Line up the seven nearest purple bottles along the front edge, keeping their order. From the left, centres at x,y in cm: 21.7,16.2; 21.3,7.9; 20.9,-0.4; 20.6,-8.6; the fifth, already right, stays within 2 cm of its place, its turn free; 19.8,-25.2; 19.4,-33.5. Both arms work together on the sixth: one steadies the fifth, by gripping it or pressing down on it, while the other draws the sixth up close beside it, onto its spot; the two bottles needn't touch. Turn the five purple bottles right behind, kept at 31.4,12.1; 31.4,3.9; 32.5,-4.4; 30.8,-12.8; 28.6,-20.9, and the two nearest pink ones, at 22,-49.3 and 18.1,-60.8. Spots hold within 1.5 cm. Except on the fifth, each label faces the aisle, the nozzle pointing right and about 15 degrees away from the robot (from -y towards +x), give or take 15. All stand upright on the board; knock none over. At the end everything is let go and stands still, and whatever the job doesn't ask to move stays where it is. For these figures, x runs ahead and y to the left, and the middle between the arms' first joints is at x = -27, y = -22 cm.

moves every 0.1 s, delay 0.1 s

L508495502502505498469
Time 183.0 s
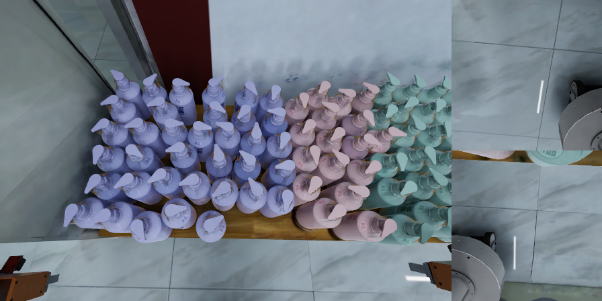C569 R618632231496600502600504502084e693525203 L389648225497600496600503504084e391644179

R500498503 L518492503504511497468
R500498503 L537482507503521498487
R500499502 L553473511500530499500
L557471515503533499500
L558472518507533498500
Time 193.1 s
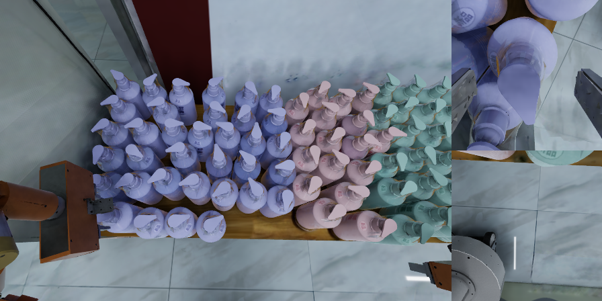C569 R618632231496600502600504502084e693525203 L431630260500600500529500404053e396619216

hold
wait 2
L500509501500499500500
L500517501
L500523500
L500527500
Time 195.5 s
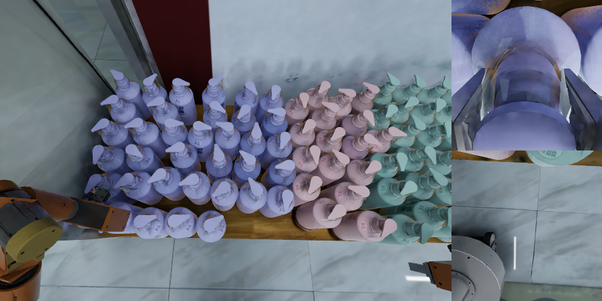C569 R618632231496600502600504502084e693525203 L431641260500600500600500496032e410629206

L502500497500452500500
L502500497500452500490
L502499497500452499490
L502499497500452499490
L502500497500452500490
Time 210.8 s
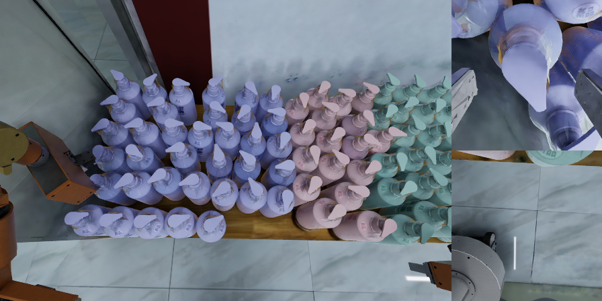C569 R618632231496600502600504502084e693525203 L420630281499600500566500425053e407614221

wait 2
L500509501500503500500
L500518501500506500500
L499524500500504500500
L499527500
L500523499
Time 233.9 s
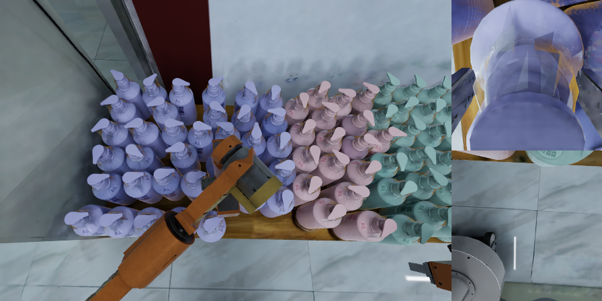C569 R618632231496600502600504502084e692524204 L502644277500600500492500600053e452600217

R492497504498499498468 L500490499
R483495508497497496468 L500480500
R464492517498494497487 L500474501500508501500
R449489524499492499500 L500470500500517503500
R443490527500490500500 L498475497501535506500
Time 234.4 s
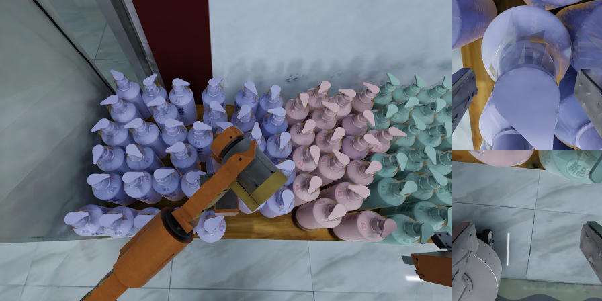C569 R607629236500600500600500508054e680520216 L502636277498600500501500600053e451597219

R443492527500490500500 L496481495503551508500e491491510
R444494527500491500500 L491490488505554508500e480509506
R443496527500491500500 L486495483506554507500
R443498526500491500500 L486498481507554506500
R443500527500491500500 L486498481508553504500
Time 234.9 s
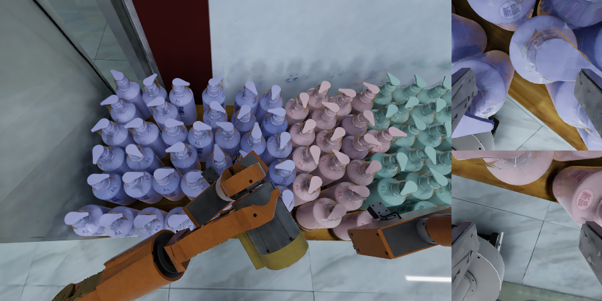C569 R573625252499600500596501527053e649519235 L498627270491598518588499547053e440599221

R443501527500491500500 L486500480509554502500
R442501526500491500500 L487502480509554500500
R442501526500491500500 L487502480509553498500
R442502526500491500500 L486503479509554496500e441523494
R443503527500492500500 L483505481507553494500e438522490
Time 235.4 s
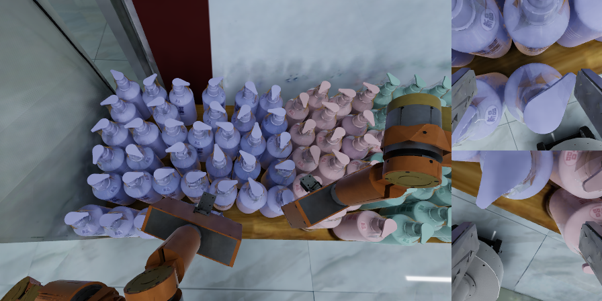C569 R545626265499600500591500541053e622524244 L492627260516593532589500455053e417610222

R442502527500492500500 L486507479505553493500
R458502519500494500500 L489506485503538495500
R474502511500497500500 L492504491501522497500
R488501505 L497501497501510498500
R497500501 L498500500e499504497
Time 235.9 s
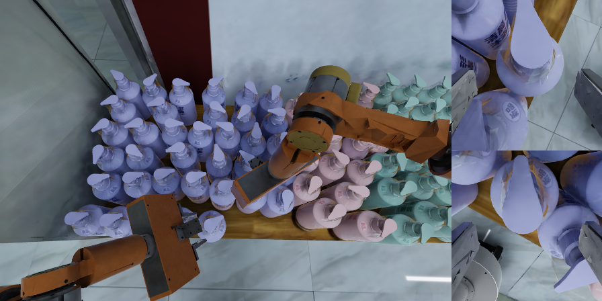C569 R523626275499600500586500551053e599531245 L487629252543589518537500407053e393616218

hold
hold
hold
hold
R501514500500499500500 L505510500
R501527499 L510518500
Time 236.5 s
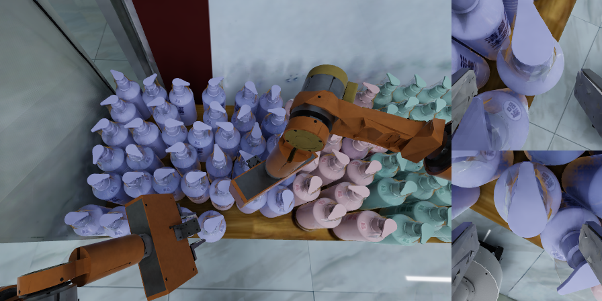C569 R523627275499600500586501552053e598532245 L487630253543588518537500407053e393617216

R501531498 L512524501
R501530499 L513527503
R500523500 L511522503
R500517500 L508516502
R500511499500499500471 L505509501500500500472
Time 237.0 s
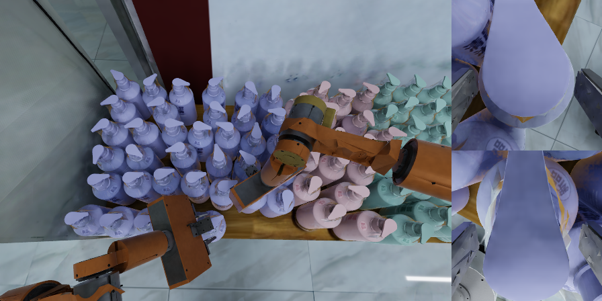C569 R523641275499600500585501552053e597539246 L493641254543588518537500407053e395621213

R500506500500499500471 L503505500500500500472
R500502500500500500490 L501502500500500500491
R500501500500500500492 L500501500500500500492
R500501500500500500492 L500501500500500500492
R500500500500500500492 L500501500500500500493
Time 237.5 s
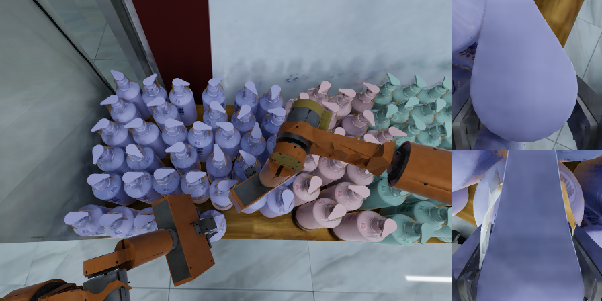C569 R523643274499600500585501553033e597540246 L494643254544588518537500407033e396621213

R499495502500508500490
R498489504500516500490
R498491499500532500490
R498495493500546500490
R496498487500550500490
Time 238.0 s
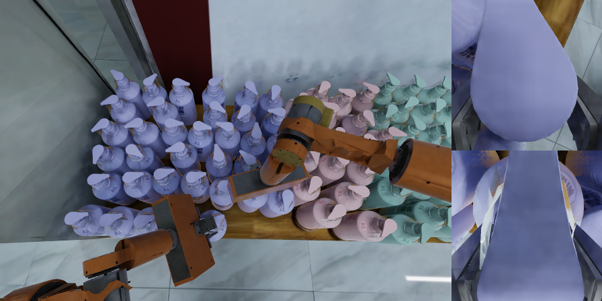C569 R523641275500600500599500516032e596539246 L494643254544588518537500407033e396621212

R493499480500550500490
R490499479500549500490
R488499481500549500490
R487499482500549500490
R487499483500549500490
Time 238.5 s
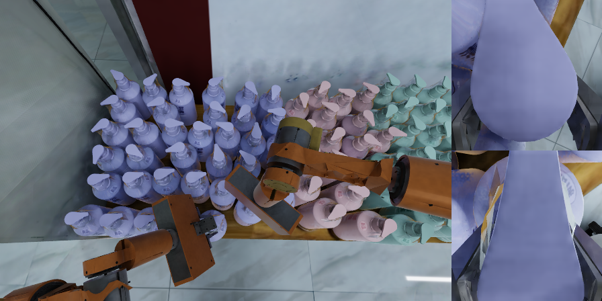C569 R519641264501600499568499427032e593535245 L494643254544588518537500407033e396621212

R486499483500534500490
R487499482500520500490
R491499487500510500490
R494500492
R497504497
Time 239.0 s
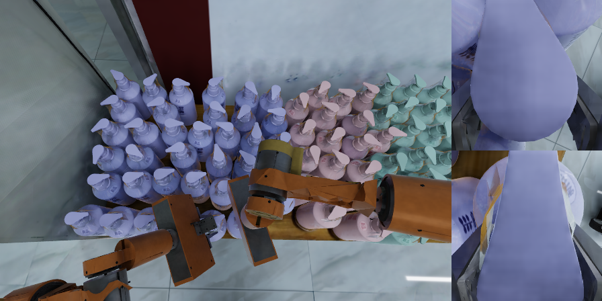C569 R514641256501600499528499404032e588532243 L494643254544588518537500407033e396621212

R499508500
R501508498500500500520
R502506497500500500520
R502503498500500500507
hold
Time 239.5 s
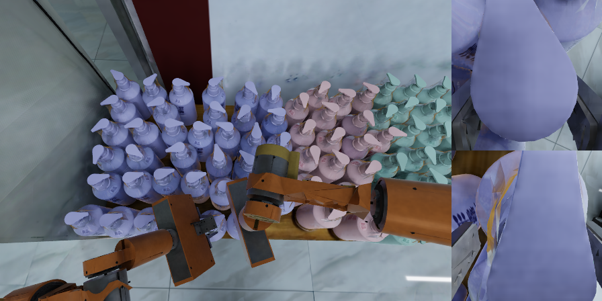C569 R513643255500600499527499404052e587533243 L494643254544588518537500407033e396621212

hold
hold
R500491500 L500500500500500500521
R500481500 L500500500500500500521
R500474500500494500500 L495491498500500500507
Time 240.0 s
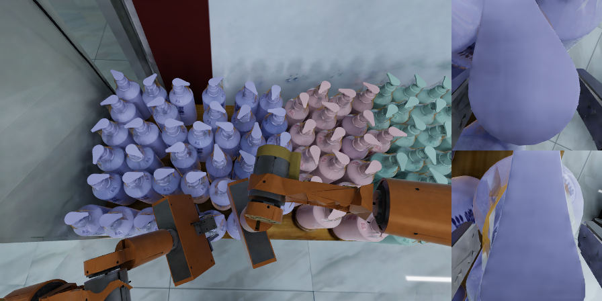C569 R513640255500600499528499404052e589532243 L494643254544588518537500407053e395621213

R499470501500488500500 L490481496
R507474505500477500500 L488474496
R515480508500468501500 L486471496
R532488517500466501500 L484471475
R547493525501465500500 L483471454
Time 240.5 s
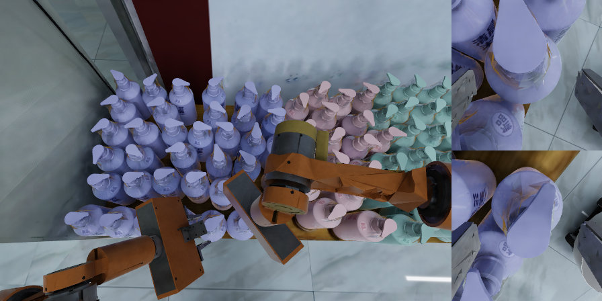C569 R518629258500600499564499423052e595526243 L489632250544588518537500407053e394619214

R552499527501466500500 L485485447e505516485
R551503527500466500500 L488499447e507524476
R537505519500476500500 L495502469
R523504512500486500500 L499501492
R510502505500493500500
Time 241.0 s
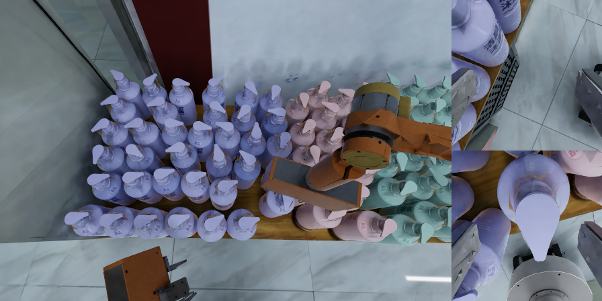C569 R542629271500600500596500473052e615526245 L483628228543588517537500407053e395625209

R502501501
hold
hold
R499509500500499500500
R498517499500497500500
R499524499
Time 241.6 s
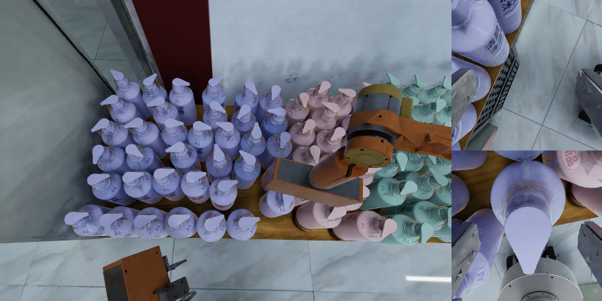C569 R542632271500600500597501476052e616529246 L483627228543588517537500407053e395625209

R500528500
R500523499
R500517499
R500510500500500500472
R500506500500500500472
